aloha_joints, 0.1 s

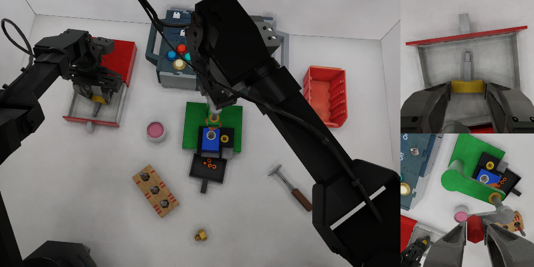R joints 37 32 -36 -1 94 103, 404 16 271, 0 0 -100, -91 -42 0, 18. L joints 1 46 -13 3 70 10, 459 318 25, -23 5 -97, 17 98 1, 46. Camera 154 16 774, 29 1 -96, 9 -100 1
[0.018, 0.800, -0.225, 0.055, 1.218, 0.170, 0.66, 0.651, 0.557, -0.621, -0.019, 1.636, 1.804, 0.25]

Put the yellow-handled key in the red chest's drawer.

[0.028, 0.806, -0.237, 0.057, 1.222, 0.176, 0.00, 0.646, 0.552, -0.609, -0.018, 1.623, 1.797, 0.00]
